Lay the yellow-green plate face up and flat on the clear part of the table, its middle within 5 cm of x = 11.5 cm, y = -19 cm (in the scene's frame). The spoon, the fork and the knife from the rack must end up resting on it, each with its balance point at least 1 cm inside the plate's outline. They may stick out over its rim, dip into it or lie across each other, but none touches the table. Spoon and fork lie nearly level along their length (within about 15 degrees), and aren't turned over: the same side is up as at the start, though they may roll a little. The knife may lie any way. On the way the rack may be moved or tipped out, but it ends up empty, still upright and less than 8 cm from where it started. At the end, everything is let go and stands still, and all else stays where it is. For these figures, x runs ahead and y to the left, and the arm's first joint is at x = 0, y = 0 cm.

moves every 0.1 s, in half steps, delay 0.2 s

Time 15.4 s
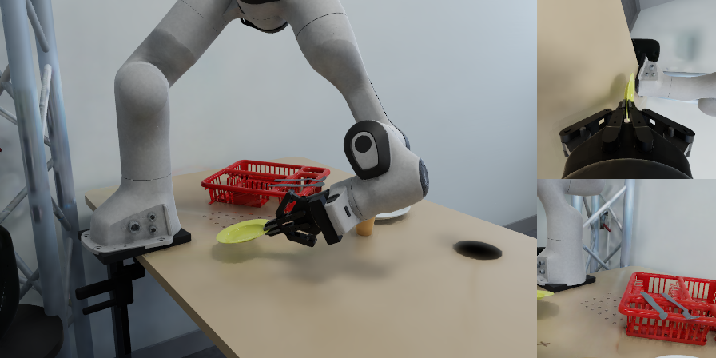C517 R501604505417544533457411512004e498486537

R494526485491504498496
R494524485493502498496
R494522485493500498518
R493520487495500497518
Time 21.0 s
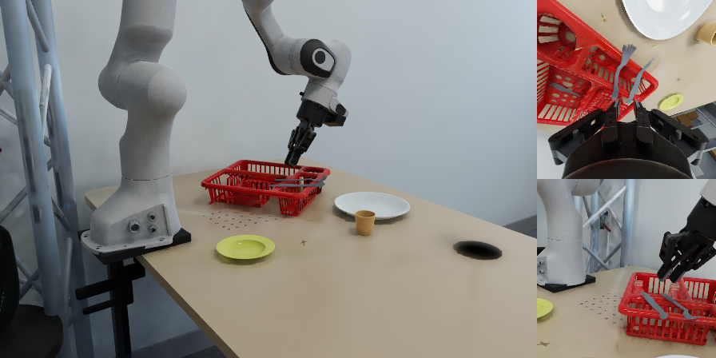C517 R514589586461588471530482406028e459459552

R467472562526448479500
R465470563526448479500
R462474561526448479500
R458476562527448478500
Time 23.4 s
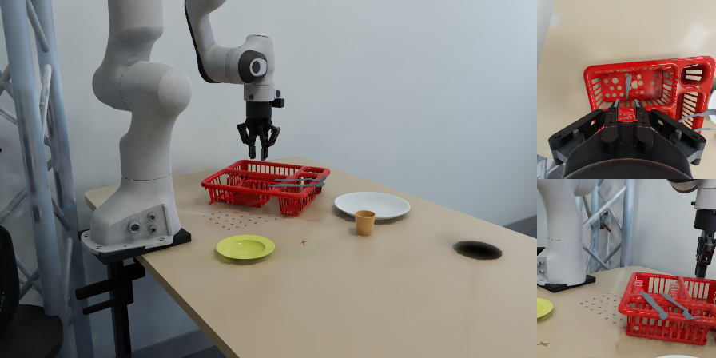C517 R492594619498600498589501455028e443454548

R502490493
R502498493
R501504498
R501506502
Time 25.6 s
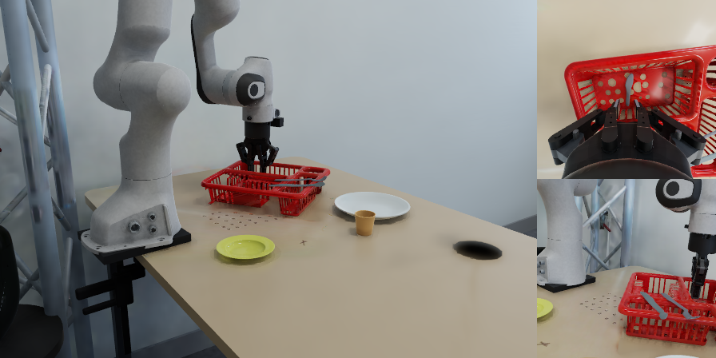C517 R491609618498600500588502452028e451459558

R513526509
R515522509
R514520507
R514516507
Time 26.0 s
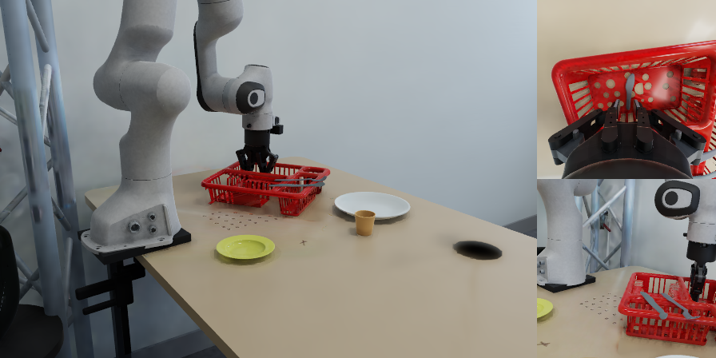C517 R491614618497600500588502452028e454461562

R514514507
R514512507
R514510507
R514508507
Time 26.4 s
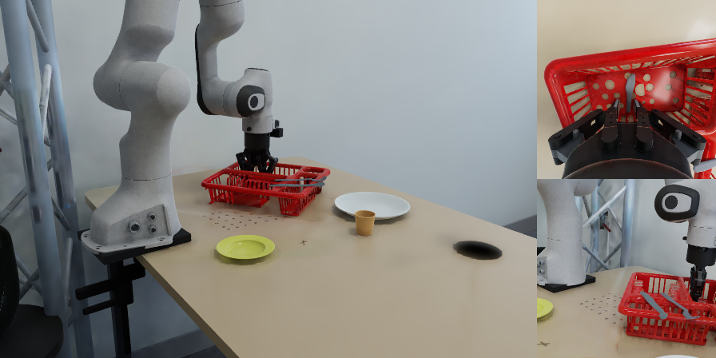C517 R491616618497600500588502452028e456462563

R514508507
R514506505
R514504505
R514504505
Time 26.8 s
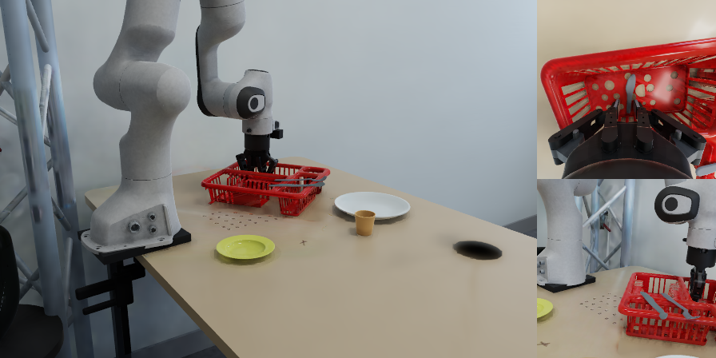C517 R491617618497600500588502452028e456463564

R514504505
R514504505
R509504504
R505504503
hold
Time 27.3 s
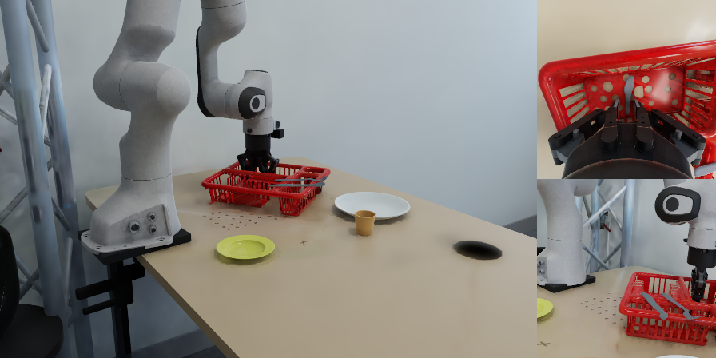C517 R492617619499600500587501451028e456463564

R498504501
R498504501
R498504501
R498504501
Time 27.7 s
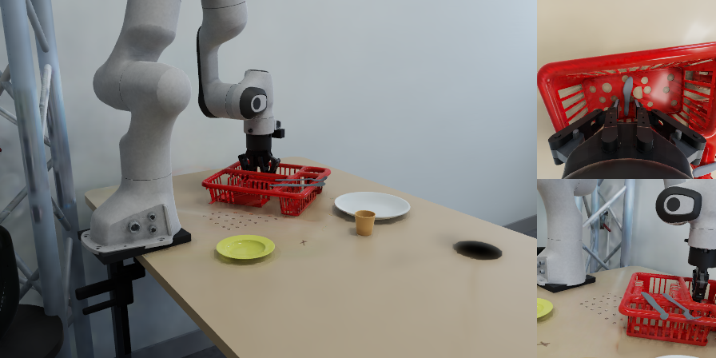C517 R493617619500600500587500451028e457463564

R498504501
R498504501
R498504501
R498504499
R498504501
R498504499501500502472
R497504497501500502472
R497504497499500502473
R496506493499502502487
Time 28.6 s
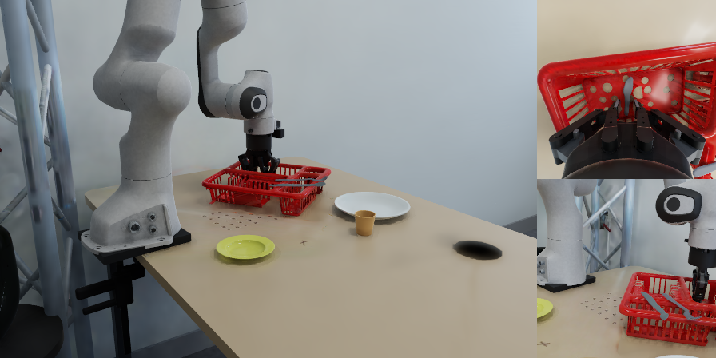C517 R493617619500600500587500451026e457463564

R496506493499502502487
R496506493499502502487
R496494493
R496484493
R496452493
R496420493
R496382493
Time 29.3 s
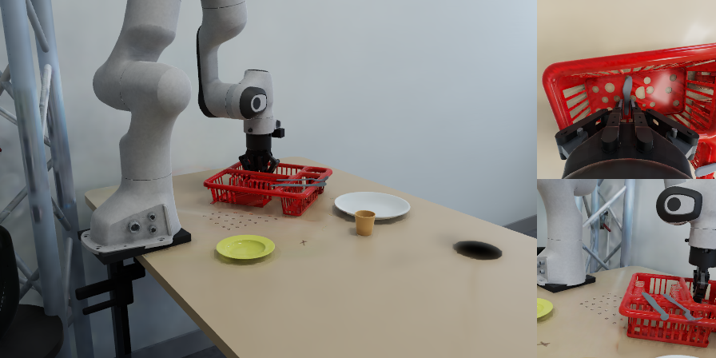C517 R493617620500600500587500451013e456463564

R496348493
R491338490
R486342487
R481382482
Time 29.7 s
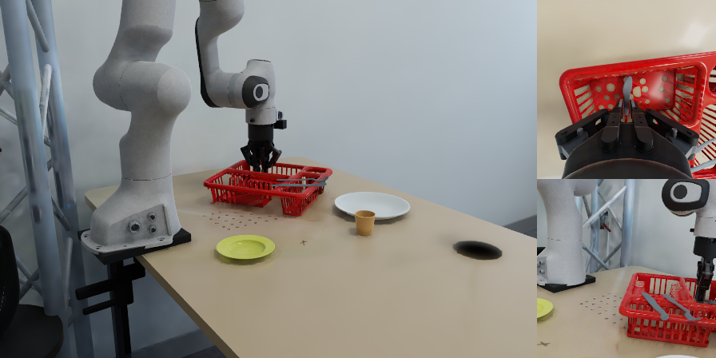C517 R494611621500600498587499451013e454460561

R480424480
R478456479
R477474477
R477478477
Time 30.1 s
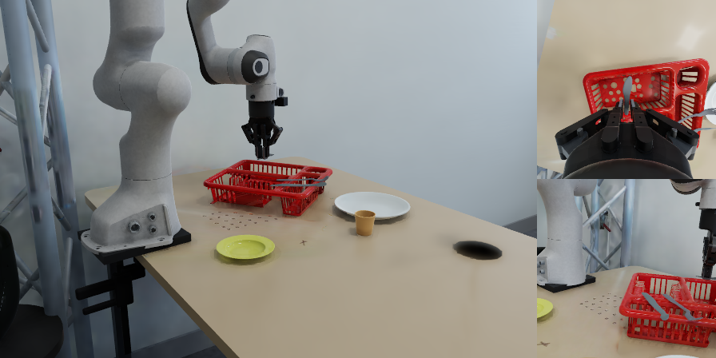C517 R495594622501600499587498450013e445455550

R478476479
R483474484
R491470488
R497472495
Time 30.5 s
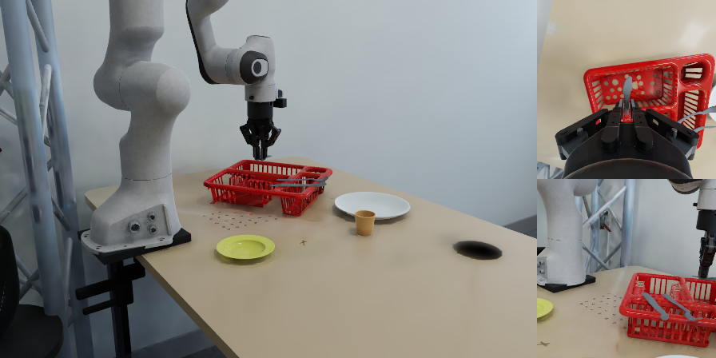C517 R493594620499600498587500450013e444455549

R500478500
R503488503
R503498503
R503504503
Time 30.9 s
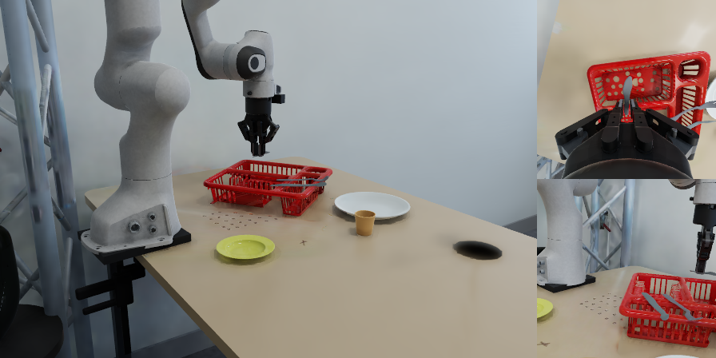C517 R492591618499600499587501451013e441453546

R501508504
R501508504
R501508504
R503508503
R503508503
R503508503
R503508503
R503506505
R503504505
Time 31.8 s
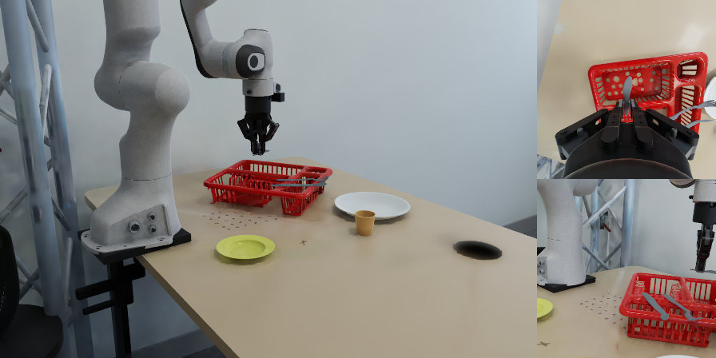C517 R492590618499600500587501451013e441453545

R504502507
R504500507
R504498507
R503498505
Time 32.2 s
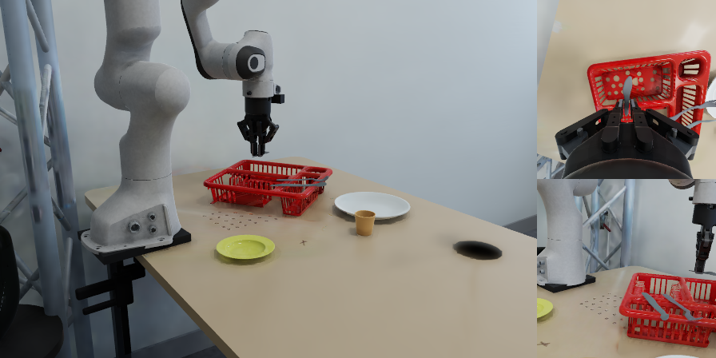C517 R492591618499600499587501451013e441453545

hold
R510500489
R518500475501500502490
R534500450501500504490
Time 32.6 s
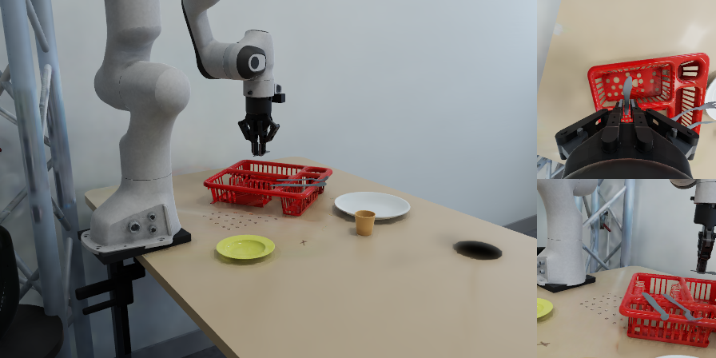C517 R493591619499600500587501451013e442453546

R547500428502500506490
R547500418
R542498408502500506490
R534496407
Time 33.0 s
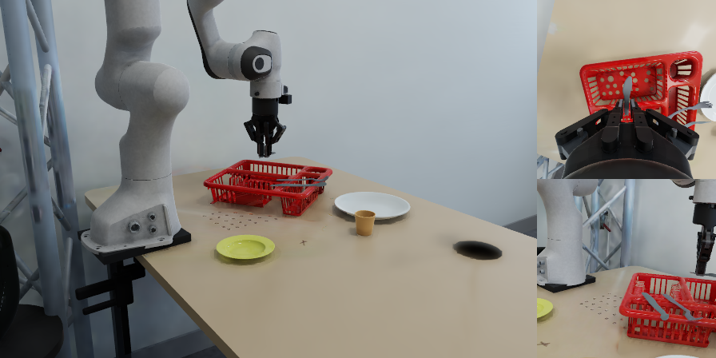C517 R498591614497600500587503451013e443453545

R527492406503500505490
R522488401
R519484398503500505490
R513480399
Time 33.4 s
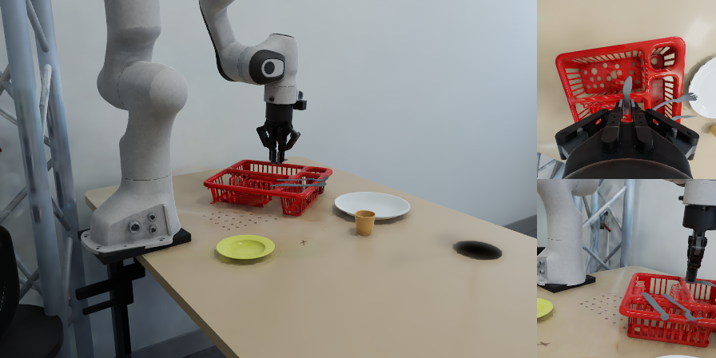C517 R506593604495600501587505451013e444453543

R506478397503500505490
R502476396503500505490
R496476398504500507490
R492478397506500507490
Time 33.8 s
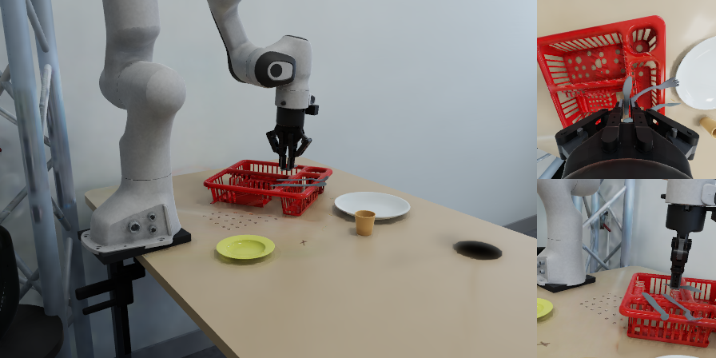C517 R513594589492600501587507451013e445453539

R487478396506500507490
R484480399505498505490
R478480400505498505490
R474480399503498505490
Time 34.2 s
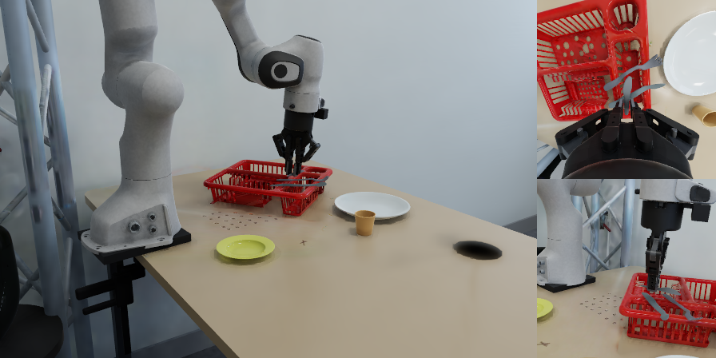C517 R516593574489599503586511450013e444452535

R472480400503498505490
R468480399503498505490
R465482397503498505490
R460482401503496505490
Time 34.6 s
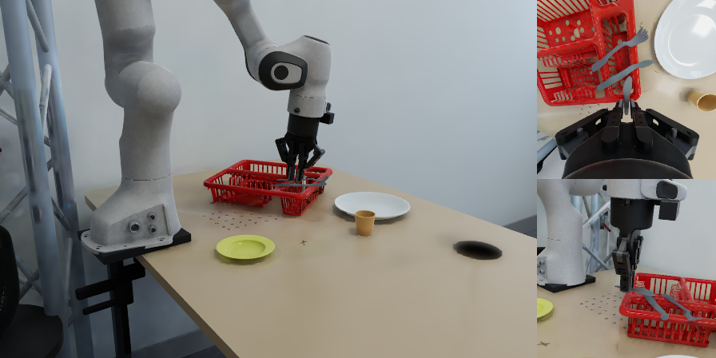C517 R517593560486599505585515450013e442452530

R454482402503496505490
R450482403503496505490
R448484412503496505490
R443484414503496505490
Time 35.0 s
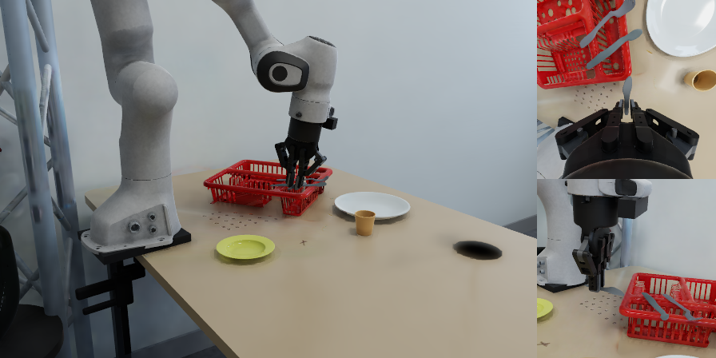C517 R515593547483598506585518450013e439452527

R439484415503496505490
R439484425503496503490
R433484426503496503490
R428486428505496503490
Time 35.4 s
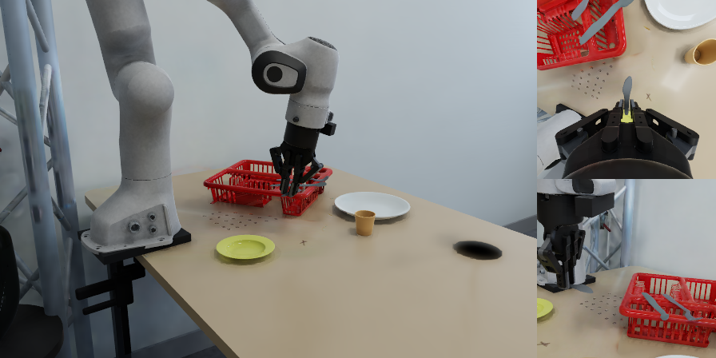C517 R511592531479598507584521450013e435452522

R430486438505496503490
R426486439505496505490
R420486440505496505490
R427488451505496503490
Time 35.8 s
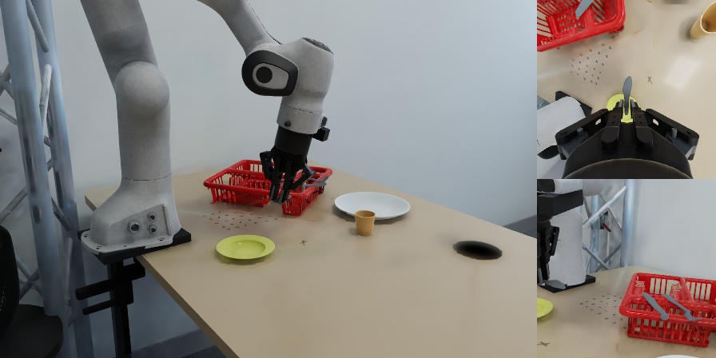C517 R504592519476597508583524451013e430452520

R421496452505498503490
R418502453505498503490
R427502467
R432524476505496503490
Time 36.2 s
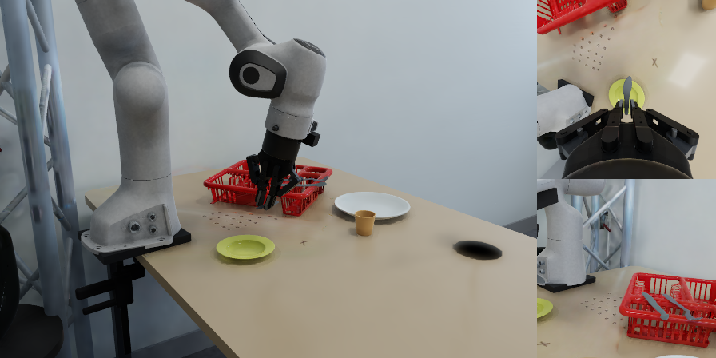C517 R497592509473596509582528451013e425453518

R438544485504496501490
R448550491502494501490
R457562495
R466564494499494502490
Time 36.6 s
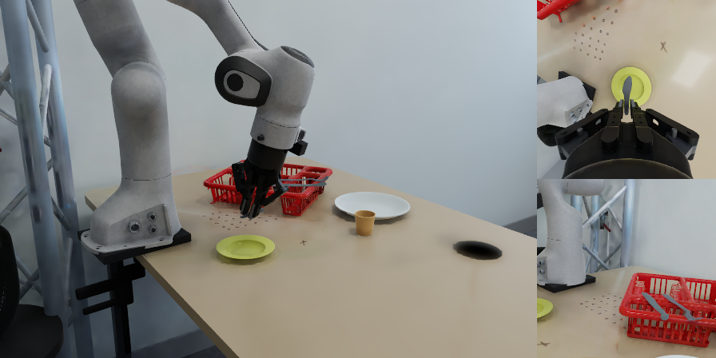C517 R489595504472595512582530451013e423453517

R472564495497494505490
R477558498497494505490
R482550503499496504490
R486540508
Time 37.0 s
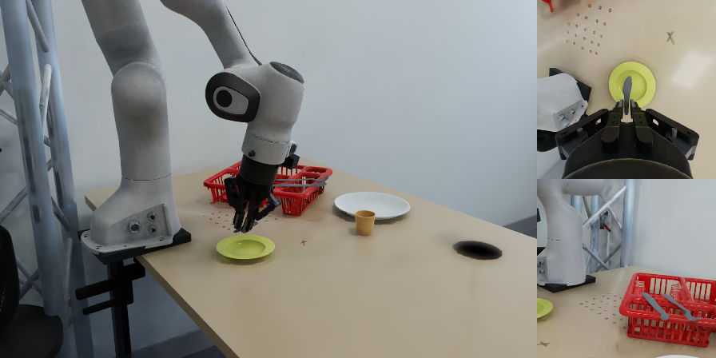C517 R486603502473596512582529452013e429453517

R486534510
R487528512
R488528511
R488526511
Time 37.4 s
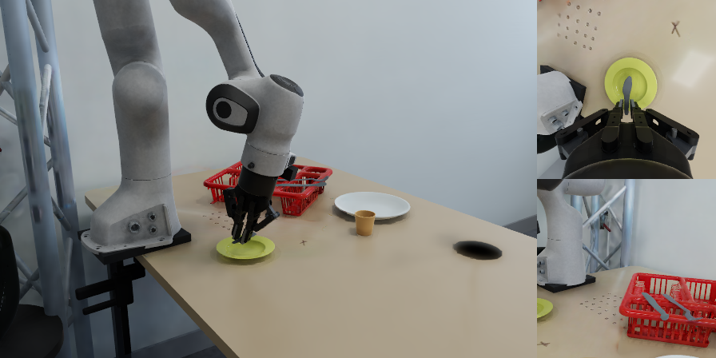C517 R486608501472595511582530452013e438453518

R488526509
R486522510
R486516510
R488510509
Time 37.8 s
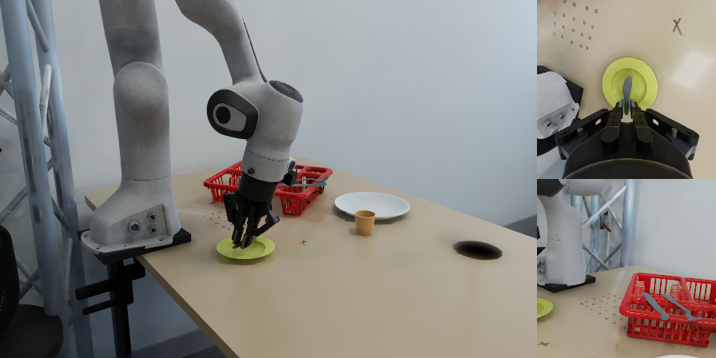C517 R486611502472595512582530452013e443453519

R488506511
R490506511
R490504511
R490504511
